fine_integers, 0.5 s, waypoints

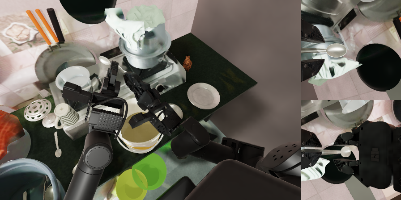R 553 -111 360, 98 11 16, -9 -47 88, 10. L 597 -70 388, 86 -48 -16, -10 -47 88, 35. Camera 163 46 819, 45 -30 -84, -56 -83 0
55272,-11105,35976,13725,9464,17262,990,59724,-6972,38795,17902,5416,11003,3505

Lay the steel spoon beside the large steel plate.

56561,-13653,34855,14046,9389,17304,0,57062,-4153,38639,18185,5411,10973,3552
